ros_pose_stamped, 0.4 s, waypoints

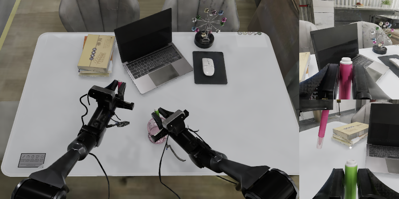R 375 -18 173, 78 60 -20, 61 -79 0, 13. L 463 121 236, 93 -35 -11, -36 -93 0, 14. Camera 11 29 955, 48 -2 -88, -3 -100 1
right_pose: {position: {x: 0.3751, y: -0.0176, z: 0.1735}, orientation: {x: -0.735, y: -0.249, z: -0.598, w: 0.203}}
right_gripper: {position: 0.0134}
left_pose: {position: {x: 0.4633, y: 0.1211, z: 0.2359}, orientation: {x: 0.732, y: -0.136, z: 0.656, w: 0.120}}
left_gripper: {position: 0.0138}

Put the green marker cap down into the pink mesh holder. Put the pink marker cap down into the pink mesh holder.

right_pose: {position: {x: 0.3719, y: -0.0193, z: 0.1158}, orientation: {x: -0.737, y: -0.242, z: -0.597, w: 0.203}}
right_gripper: {position: 0.0072}
left_pose: {position: {x: 0.4633, y: 0.1211, z: 0.2359}, orientation: {x: 0.733, y: -0.136, z: 0.656, w: 0.120}}
left_gripper: {position: 0.0073}
